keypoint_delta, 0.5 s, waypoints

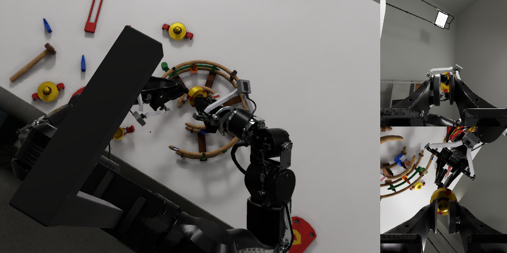R 27 952 257, -57 54 62, -73 -68 -8, 16. L -27 1009 310, 90 -44 0, -42 -84 34, 12. Camera 1193, 0 98 21, 100 0 0

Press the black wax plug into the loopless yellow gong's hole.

R500500500489489499512511501 L499495504503509489493488499
